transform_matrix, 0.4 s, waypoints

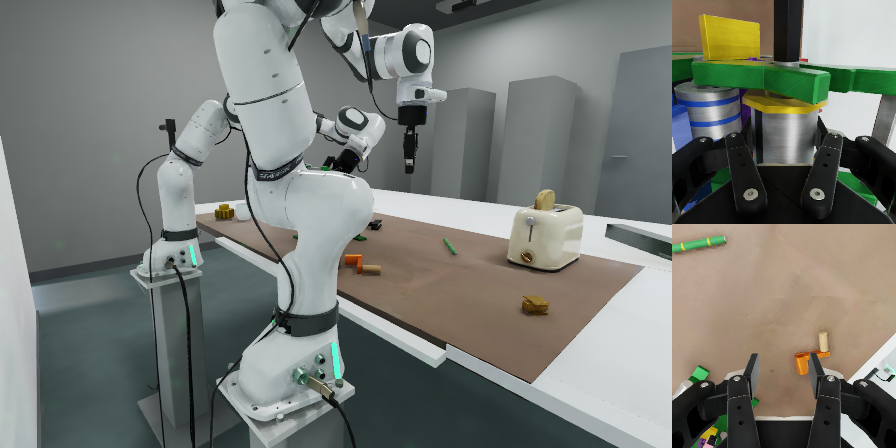R 408 -313 272, 1 0 -100, -82 -57 -1, 48. L 398 46 187, -72 3 -70, -70 -1 72, 57. Camera -346 -914 327, 62 75 -22, 77 -64 0
right matrix: 0.573 -0.820 0.010 0.408 -0.820 -0.573 0.001 -0.313 0.005 -0.008 -1.000 0.272; gripper: 0.048
left matrix: -0.015 -0.698 -0.716 0.398 -0.999 -0.013 0.033 0.046 -0.032 0.716 -0.697 0.187; gripper: 0.057

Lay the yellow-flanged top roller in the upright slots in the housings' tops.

right matrix: 0.573 -0.819 0.011 0.408 -0.819 -0.573 -0.002 -0.313 0.007 -0.008 -1.000 0.272
left matrix: -0.006 -0.706 -0.709 0.404 -1.000 -0.014 0.023 0.043 -0.027 0.708 -0.705 0.181; gripper: 0.071
